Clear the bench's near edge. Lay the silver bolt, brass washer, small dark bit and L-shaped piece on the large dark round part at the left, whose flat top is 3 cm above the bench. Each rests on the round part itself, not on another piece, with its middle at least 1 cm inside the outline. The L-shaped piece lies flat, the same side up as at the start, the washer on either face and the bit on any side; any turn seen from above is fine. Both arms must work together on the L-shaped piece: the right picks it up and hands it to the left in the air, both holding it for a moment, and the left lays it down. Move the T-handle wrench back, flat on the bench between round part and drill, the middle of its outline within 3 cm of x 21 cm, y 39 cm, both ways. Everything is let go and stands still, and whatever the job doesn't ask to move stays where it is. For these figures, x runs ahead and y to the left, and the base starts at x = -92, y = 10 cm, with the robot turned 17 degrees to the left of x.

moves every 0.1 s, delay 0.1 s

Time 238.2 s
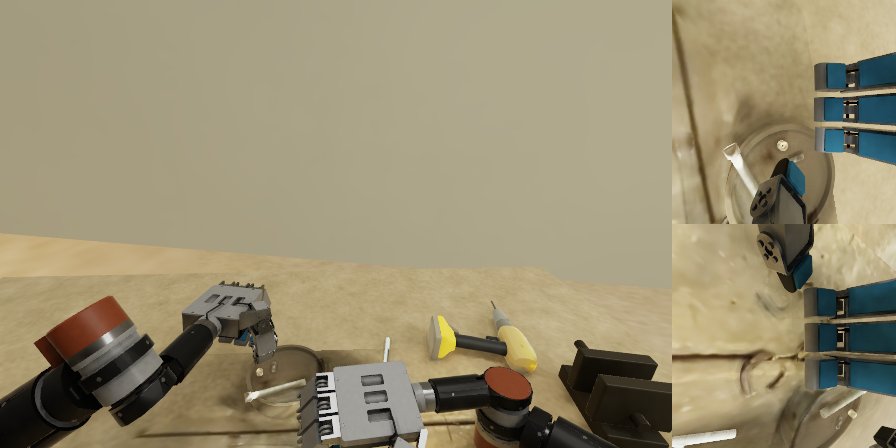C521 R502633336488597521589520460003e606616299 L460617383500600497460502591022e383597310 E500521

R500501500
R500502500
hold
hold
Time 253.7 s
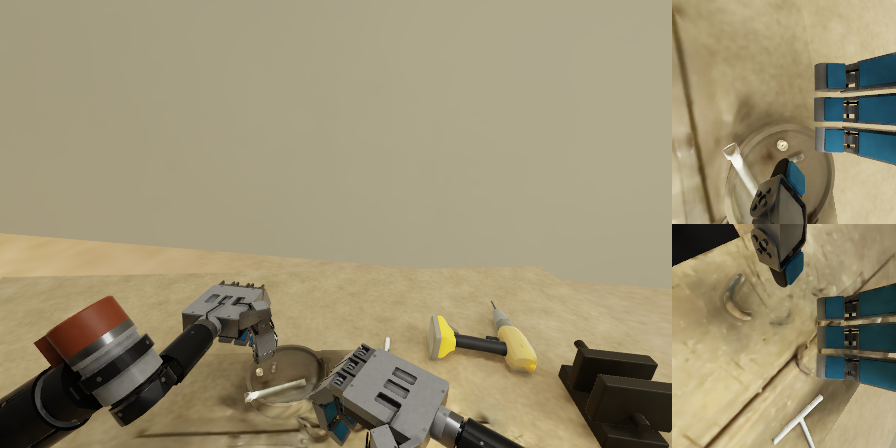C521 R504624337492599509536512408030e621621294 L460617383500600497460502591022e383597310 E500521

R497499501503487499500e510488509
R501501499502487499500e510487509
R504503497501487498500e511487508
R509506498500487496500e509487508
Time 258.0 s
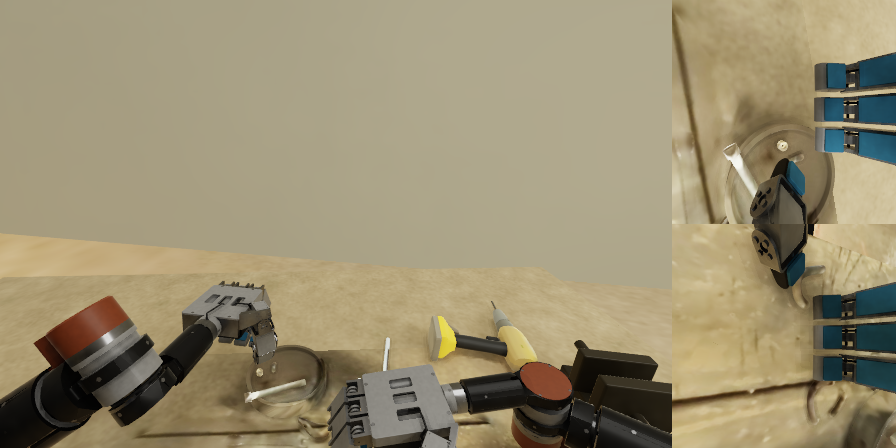C521 R517635332504600502587497450021e624610302 L460617383500600497460502591022e383597310 E500521

hold
hold
R501501500
R501502500
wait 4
R500501500500500500487
R500501500500500500487
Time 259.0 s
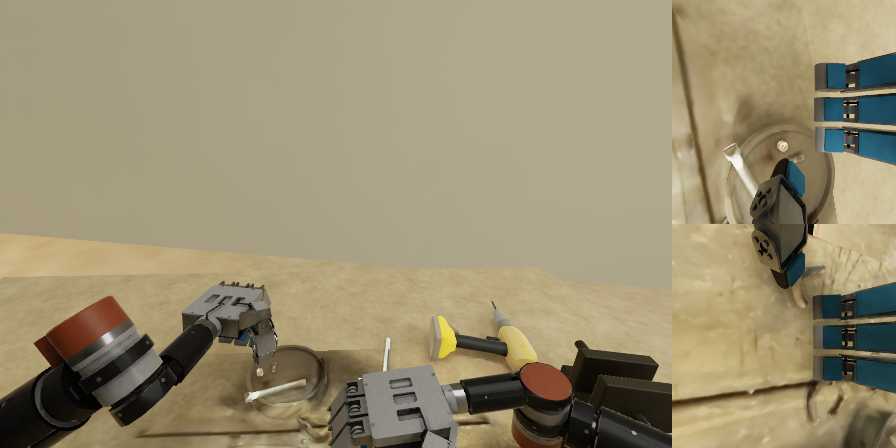C521 R517635332504600502587497450018e624610302 L460617383500600497460502591022e383597310 E500521

R500500501
hold
hold
hold
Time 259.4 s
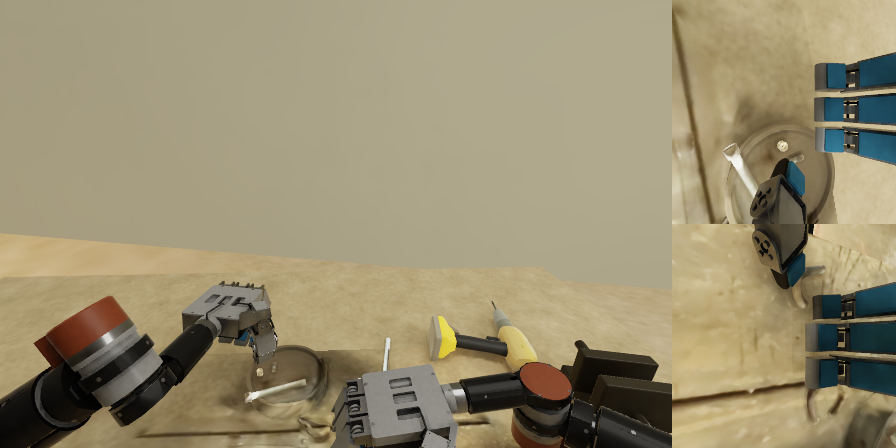C521 R517635332504600502587497450011e624610303 L460617383500600497460502591022e383597310 E500521

hold
hold
R500496500
R500493500
R500495500
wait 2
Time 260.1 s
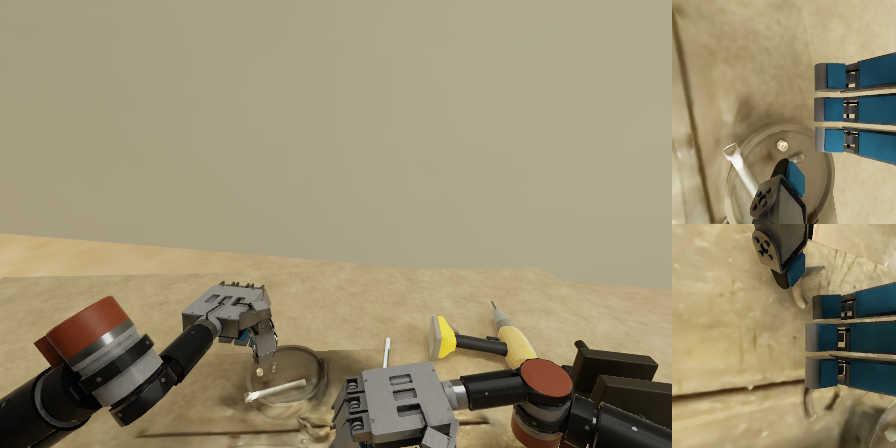C521 R517634332504600502587497450011e624609303 L460617383500600497460502591022e383597310 E500521

hold
R500479500
R500458500
R501472501
R500493501
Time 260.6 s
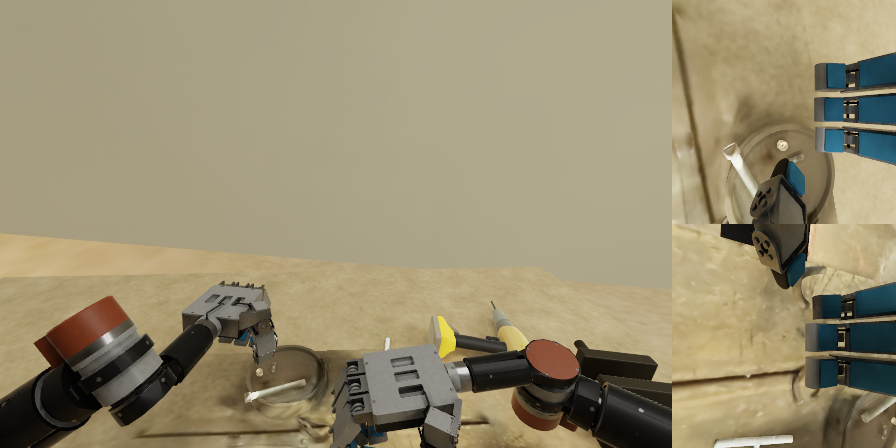C521 R517624332504600501587497450011e625604306 L460617383500600497460502591022e383597310 E500521

hold
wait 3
R499500501e500500500
R495500505502502500500e498501500
R490500511503505501500e496502499
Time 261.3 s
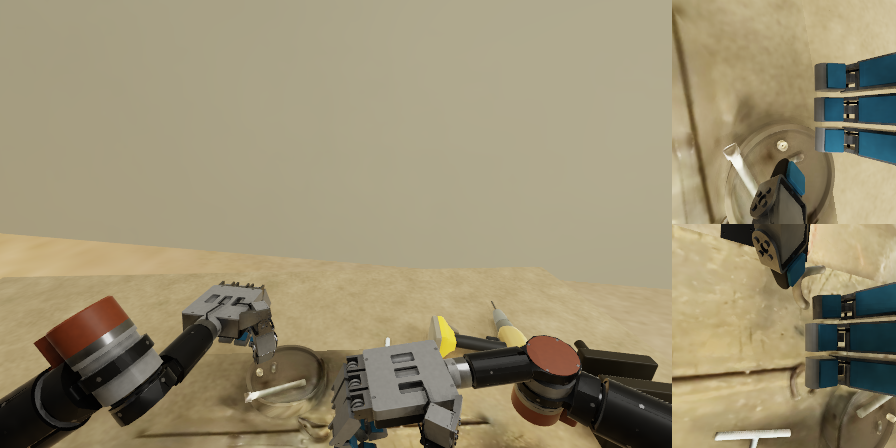C521 R517623332504600502586498449011e625604306 L460617383500600497460502591022e383597310 E500521

R486500516504508502500e494504499
R483500521505510502500e492505499
R481498525506511503500e489505499
R480496528507513504500e488506498
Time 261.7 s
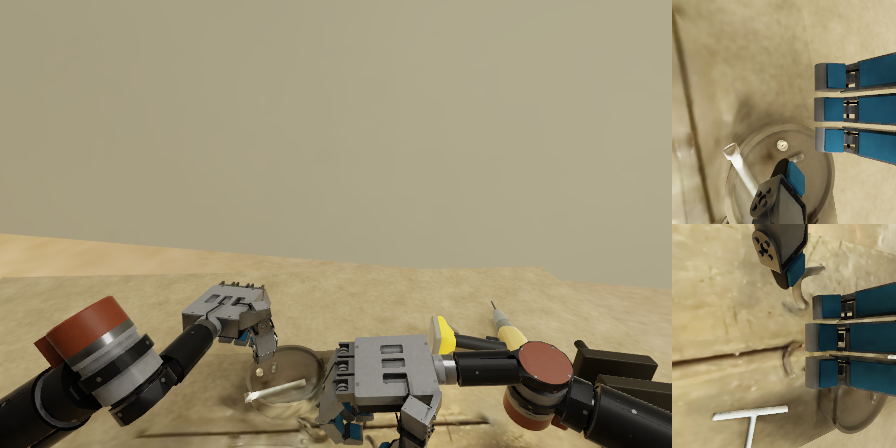C521 R510623341502600509579504439011e622605306 L460617383500600497460502591022e383597310 E500521

R480494530508515504500e487506498
R480491532509516505500e485506498
R483487533509517505500e484507497
R486485532508518506500e483507496
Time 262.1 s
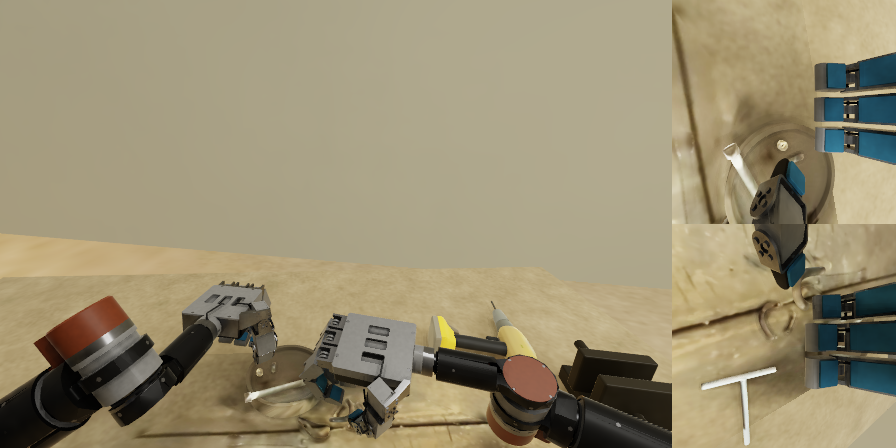C521 R502620355499598522561518423011e616608305 L460617383500600497460502591022e383597310 E500521

R490481533510518506500e483507496
R494480530509519507500e483506496
R498478528509519507500e482507494
R503476525508519507500e482507494
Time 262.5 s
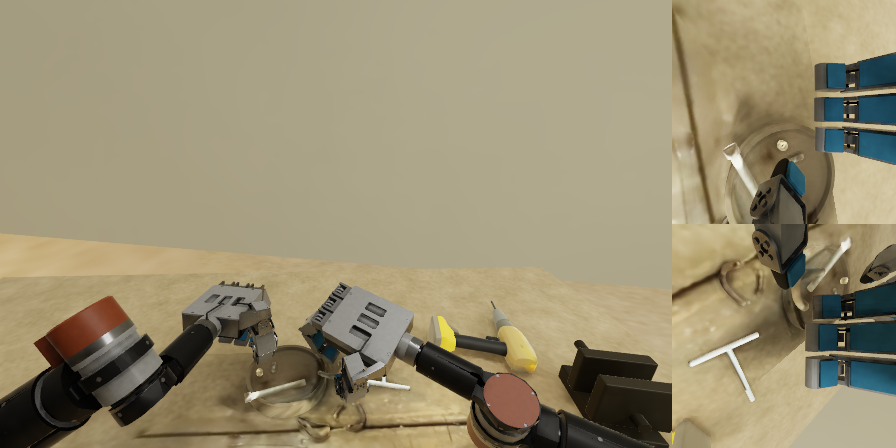C521 R499611369498593537534535413011e609611303 L460617383500600497460502591022e383597310 E500521

R507475521507519508500e483506494
R510476517507518508500e484505494
R513477513506517507500e485505494
R515479510505516507500e485504494
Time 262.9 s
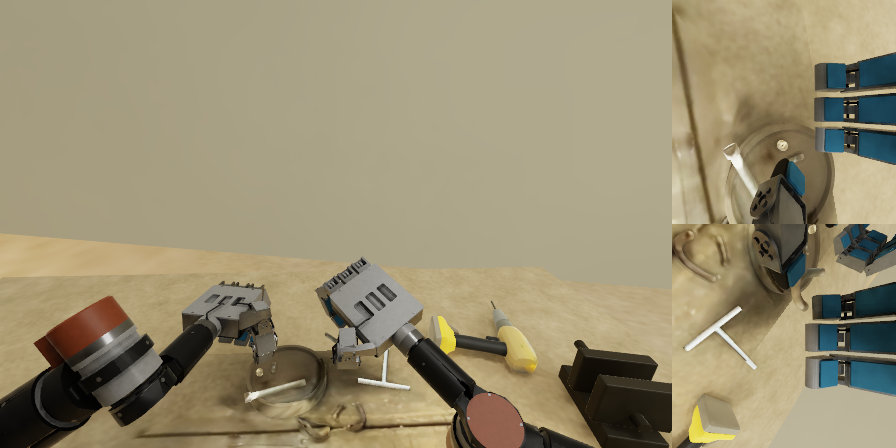C521 R503601379500588547504547412011e602613301 L460617383500600497460502591022e383597310 E500521

R515481507504515507500e487504494
R515484504504513506500e488503495
R514487502503511506500e491503495
R512490501502509505500e493502496
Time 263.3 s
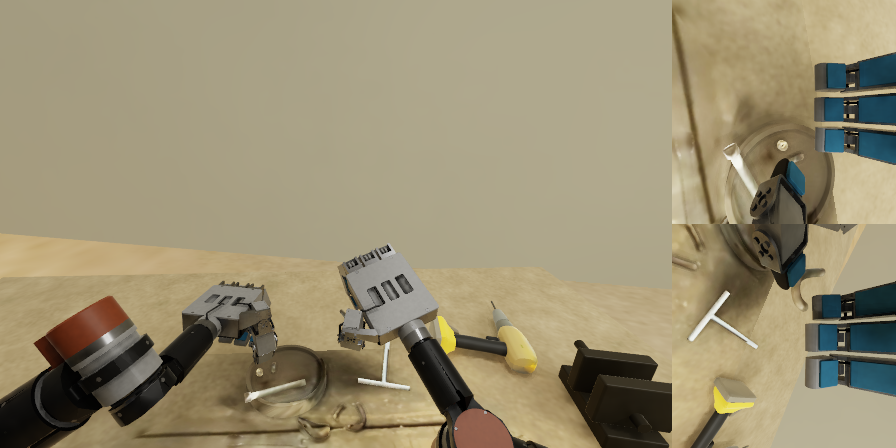C521 R510593381502585553480552417011e597615298 L460617383500600497460502591022e383597310 E500521

R508493500502506503500e495501497
R505496500501503501500e497501498
R502499500e499500499
hold
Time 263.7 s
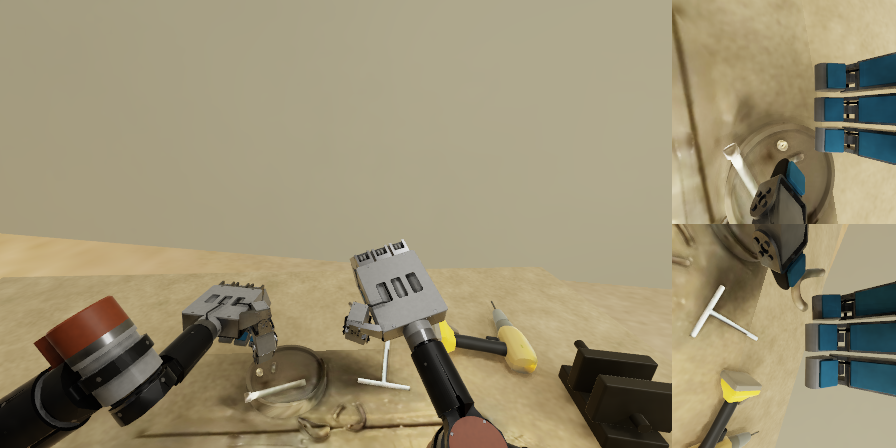C521 R513590382503584554472553420010e595615297 L460617383500600497460502591022e383597310 E500521

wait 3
L503499499499500498500e500500500
L513498497498500492500e504503499
L526496496496500484500e510508497
L537494494493500478500e516511495
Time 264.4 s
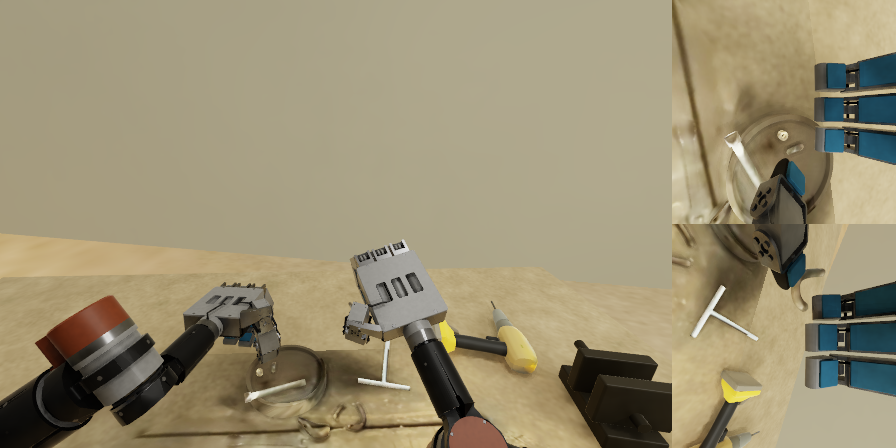C521 R513590382503584554472553420010e595615297 L464616382509599495460508591022e385598310 E500521

L544490493491499472500e521513494
L548485493490498468500e524515492
L547481494488497465500e526515490
L544477496486495463500e527515489
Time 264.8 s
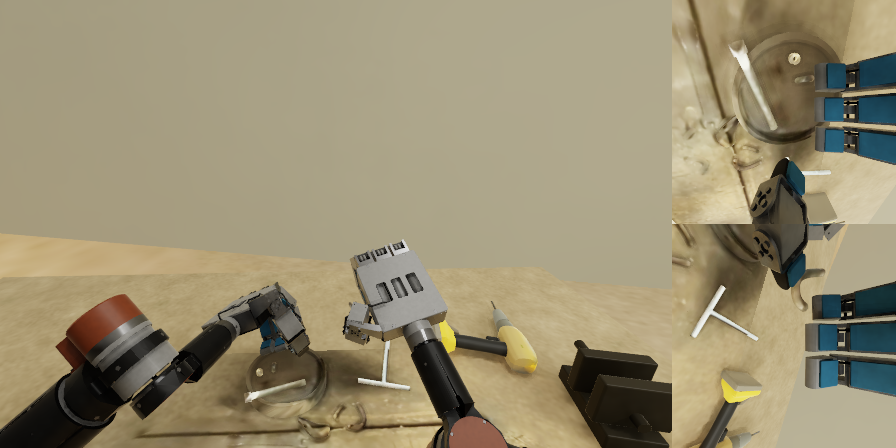C521 R513590382503584554472553420010e595615297 L484610379552584483469537587022e393604307 E500521

L539474498485494462500e528514487
L531473501485494463500e526514486
L523475505485493465500e525512486
L516478508486493468500e523510486
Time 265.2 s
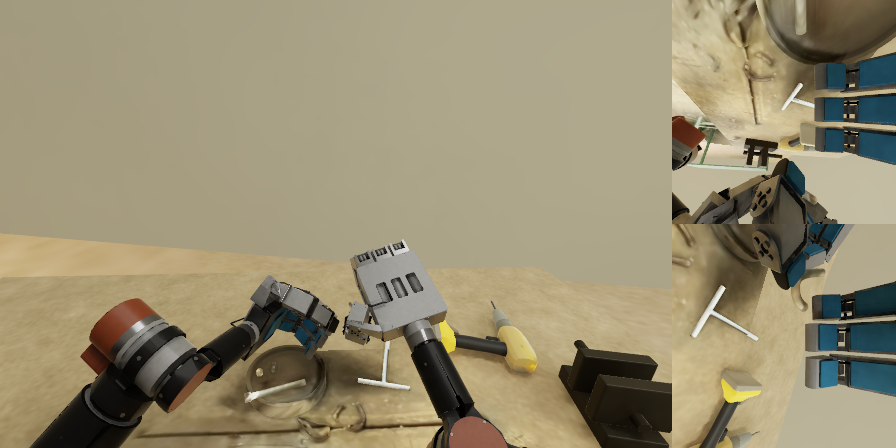C521 R513590382503584554472553420010e595615297 L499599379590536476492567573022e404610302 E500521

L509482508487493472500e519508487
L504487508489494477500e516506489
L502492507492496483500e512504492
L501496504495497490500e507502495
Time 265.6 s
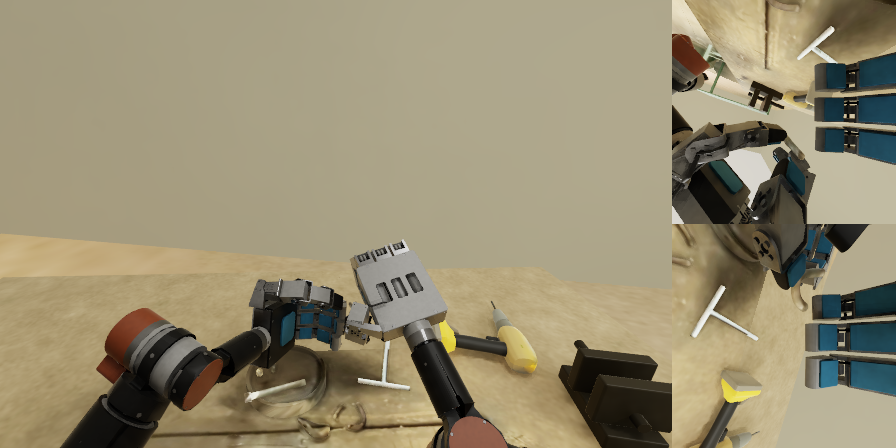C521 R513590382503584554472553420010e595615297 L502592383598495483515578561023e412613297 E500521

L501499501498499497500e503500498
hold
hold
hold
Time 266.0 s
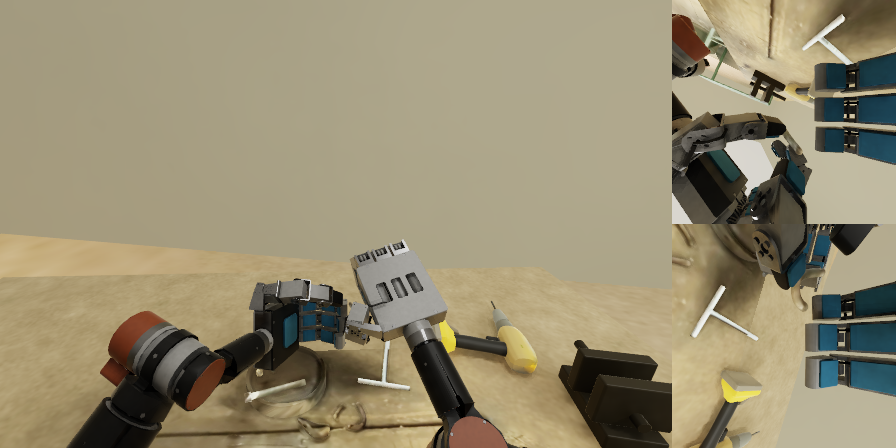C521 R513590382503584554472553420010e595615297 L503591384598489485518579559023e414613296 E500521

hold
L508501500499501499500e505496500
L523502499496502499500e516489500
L527502497495503499500e518487500
L514500497498502499500e509493500
L503500500
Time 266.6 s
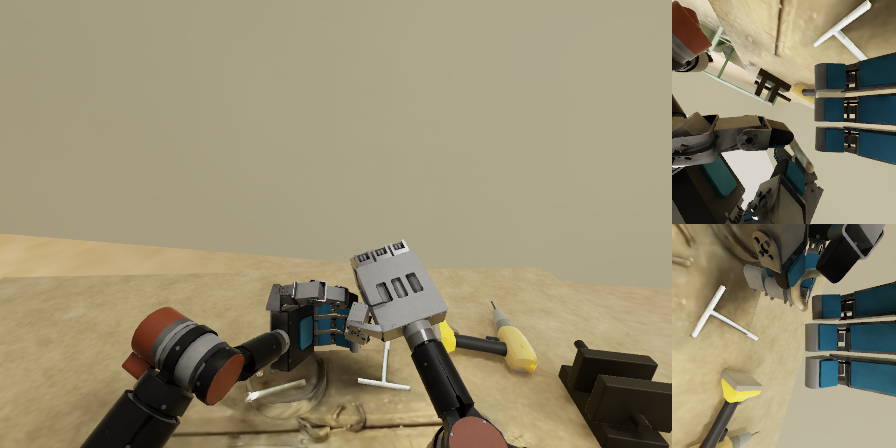C521 R514590382503584554472553420010e595615297 L511592383598486482521581554023e419610296 E500521

L500500500
hold
hold
hold
L500499500500500500476
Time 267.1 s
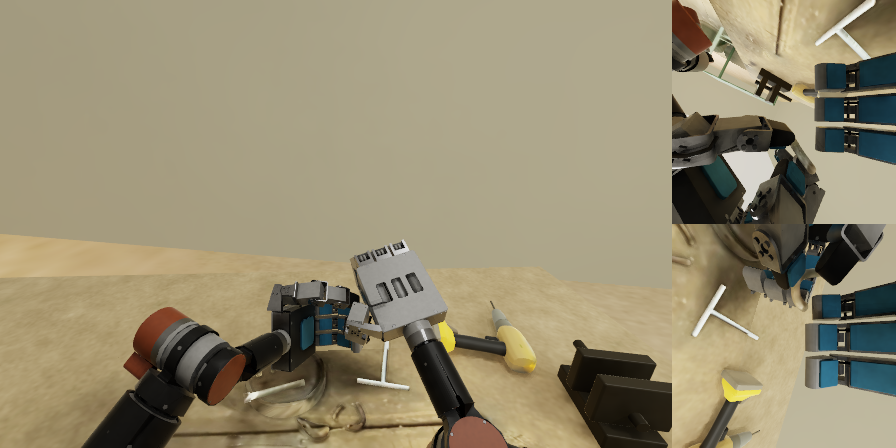C521 R513590382503584554472553420010e595615297 L511592383597486482521581554023e419610296 E500521

L500499500500500500476
hold
hold
hold
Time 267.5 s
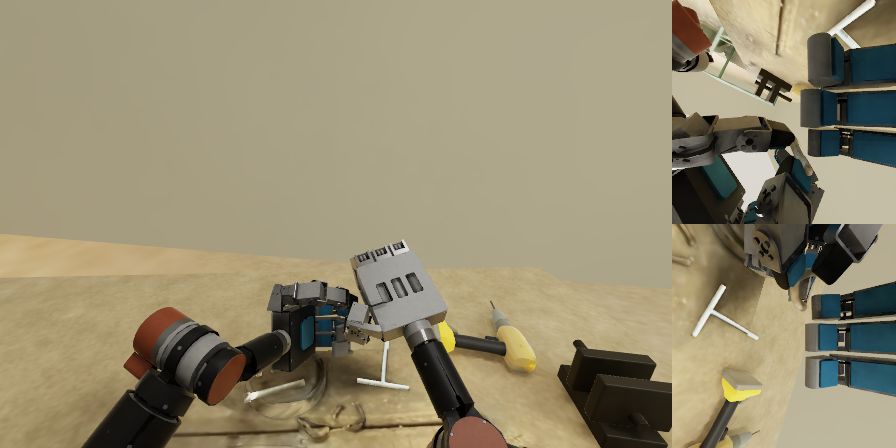C521 R513590382503584554472553420010e595615297 L511592383597486482521581554000e419610296 E500521

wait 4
L500500501
L500501501
Le493496506
Le493496506
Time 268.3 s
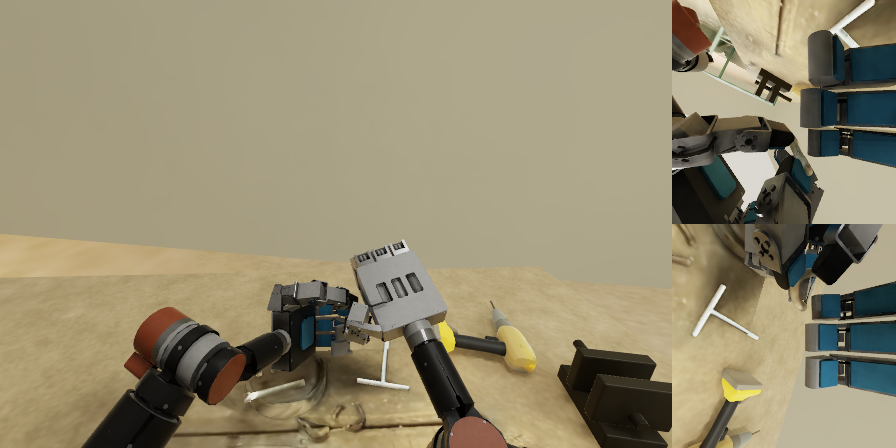C521 R514590382503584554472553420010e595615297 L511592383597486482521581554000e419610296 E500521

hold
hold
hold
hold
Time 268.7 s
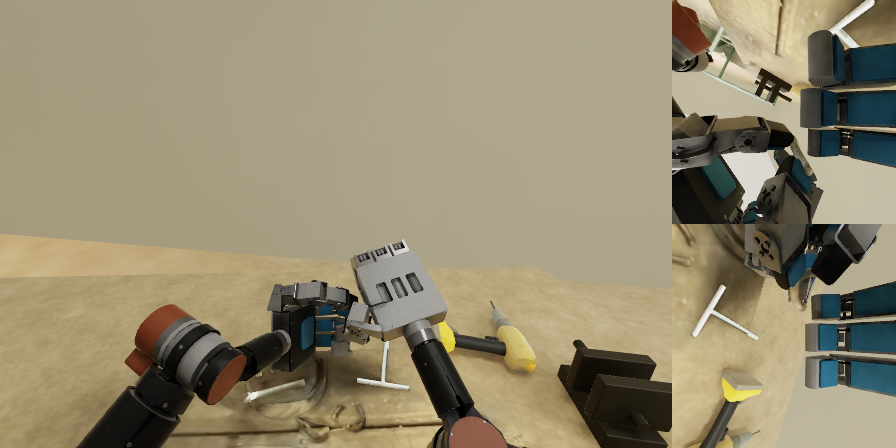C521 R513590382503584554472553420010e595615297 L511592383597486482521581554000e417609298 E500521

hold
R500500500500500500522
R500500500500500500522
R500500500500500500511
hold
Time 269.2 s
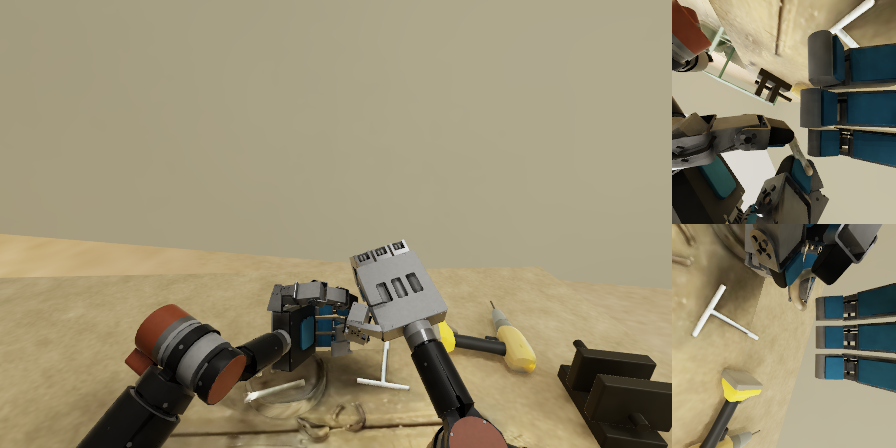C521 R513590382503584554472553420028e595615297 L511592383597486482521581554000e417609298 E500521

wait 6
R502498498e500501499
R507495494e504503498
R514491488499501501500e508506497
R520487483e511508496
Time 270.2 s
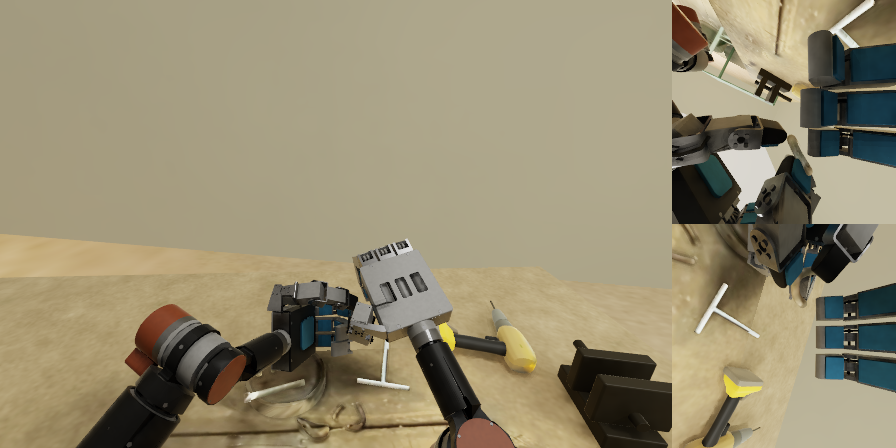C521 R516589380504584554472553420028e596617297 L511592383597486482521581554000e417609298 E500521

R525485479499500502500e515511494
R531484476e517512492
R534484475e518512491
R535485475e517512491
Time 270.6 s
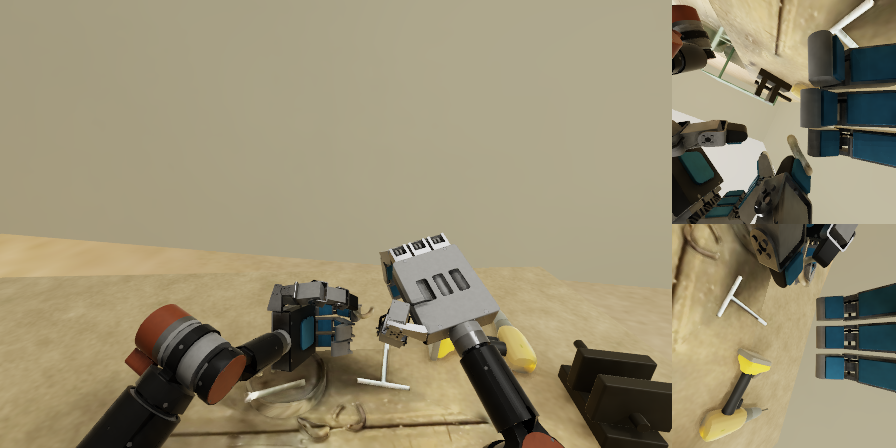C521 R528582370503584553470552420029e602621294 L511592383597486482521581554000e417609298 E500521

R534486476500499500500e516510491
R530488479e514509492
R523491484501499500500e511506494
R513495490e507504496
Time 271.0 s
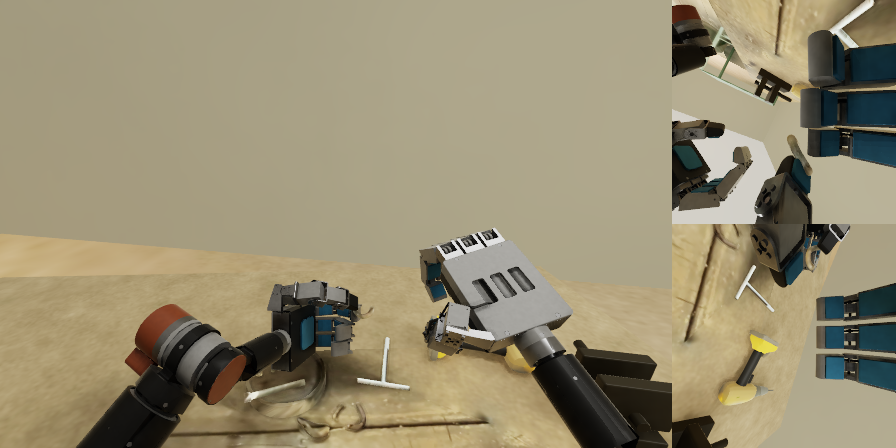C521 R541577361503584554471552420029e607625291 L511592383597486482521581554000e417609298 E500521

R505499497e502501498
hold
hold
hold
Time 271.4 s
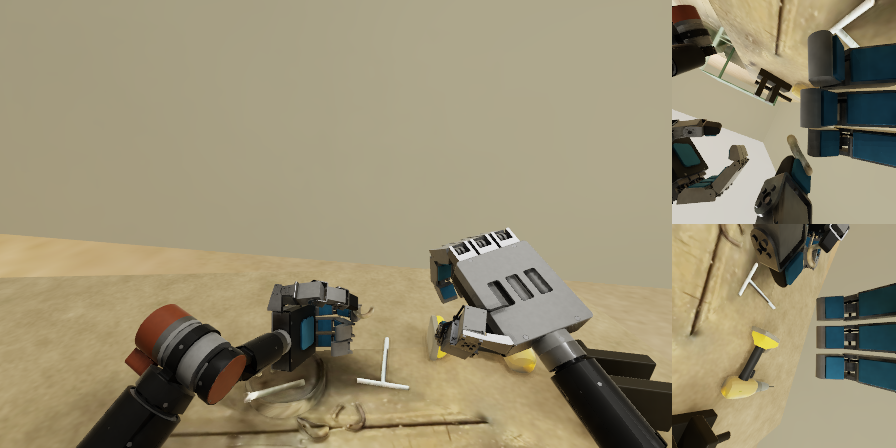C521 R544576359503584554472553420029e609626290 L511592383597486482521581554000e417609298 E500521

hold
L500500500500500501500e500499501
L502502499501502504500e500497502
L503505497503504508500e499496503
L503507496504505512500e498493505
L503510495504506515500e497491507
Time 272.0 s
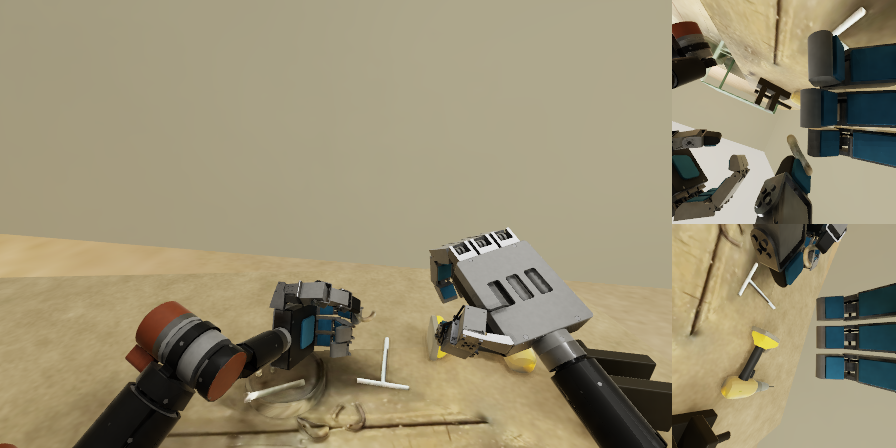C521 R544576359503584554472553420029e609626290 L512594382597496478516581556000e417608299 E500521

L502512495505508518500e497489508
L500514495507509520500e496488509
L497516496507509522500e496487509
L494517497507510524500e496485510
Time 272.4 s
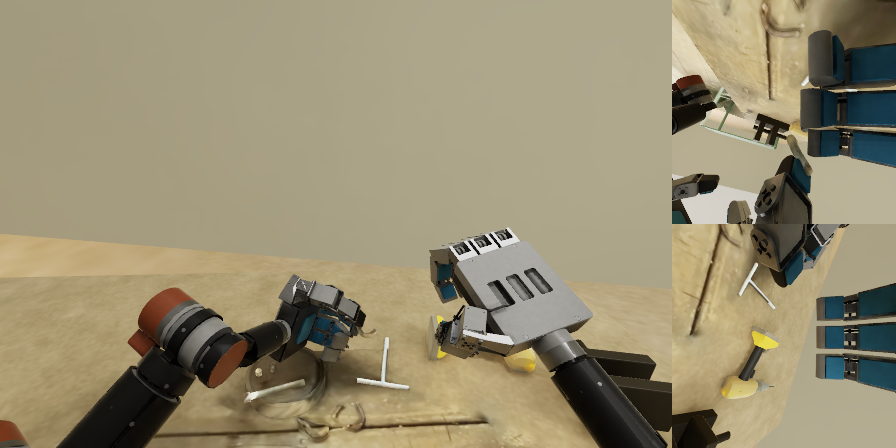C521 R544576359503584554472553420029e609626290 L512601380591526467500578562000e415603302 E500521

L490516497507511524500e495484510
L485516499508511525500e495484510
L481515501508510526500e495483509
L478513501507510526500e496482509
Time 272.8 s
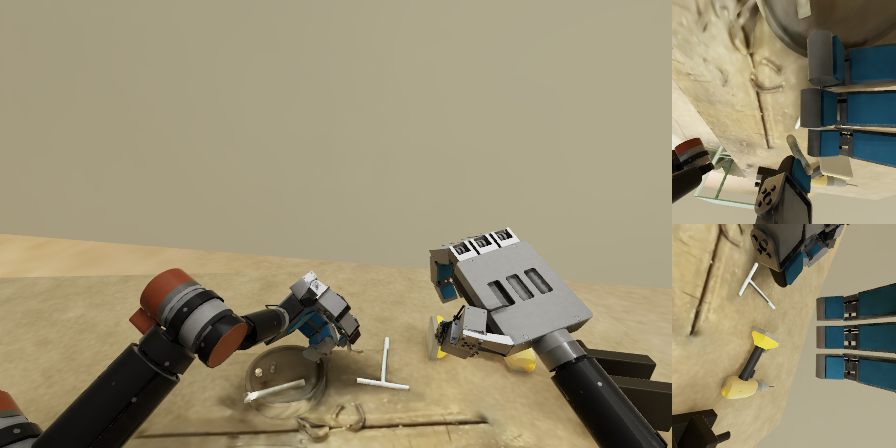C521 R544576359503584554472553420029e609626290 L507609379566562458483567572000e413597306 E500521

L475511502507510525500e495482508
L473508504506509524500e495483507
L472506505505509522500e496484506
L473503506505508520500e496485506
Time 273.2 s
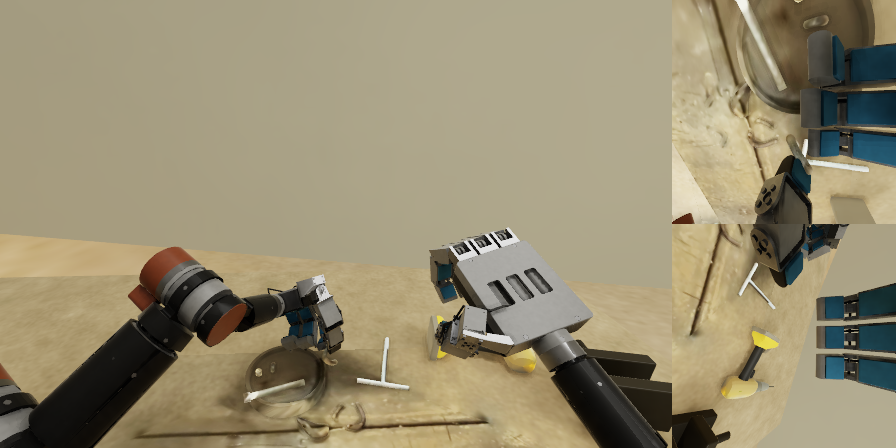C521 R544576359503584554472553420029e609626290 L496614380531585458472551581000e412589309 E500521

L474501506505507518500e496486505
L478499505504506516500e497488504
L482499504503504513500e499490503
L487498503502503509500e499493502
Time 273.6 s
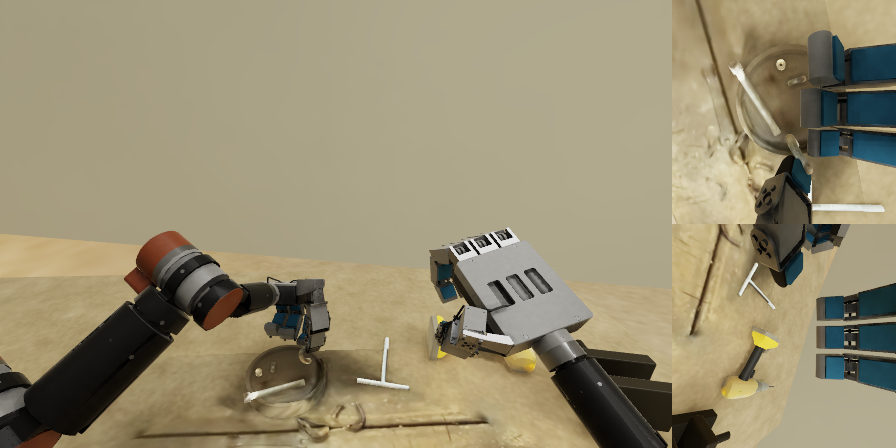C521 R544576359503584554472553420029e609626290 L486614382503592462469537587000e410584311 E500521

L492499502501502505500e499496501
L497499501e499498501
hold
hold
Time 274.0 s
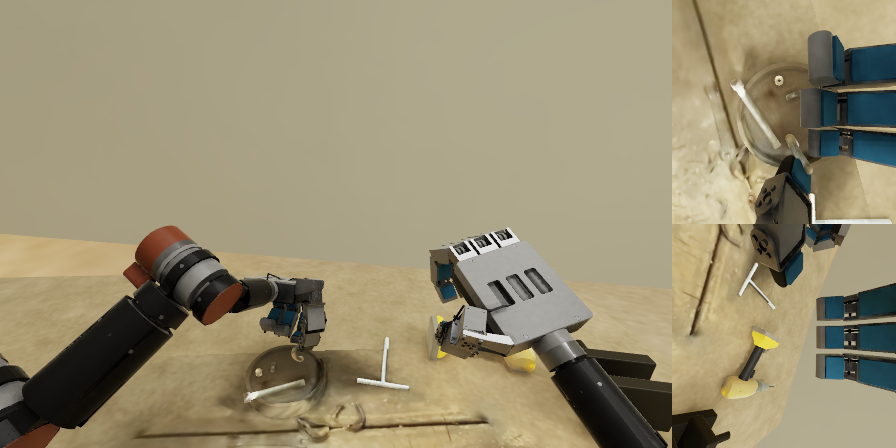C521 R544576359503584554472553420029e609626290 L483614382497593463469534589000e410583312 E500521

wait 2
L499506501
L499511501
L499513501
L499511501
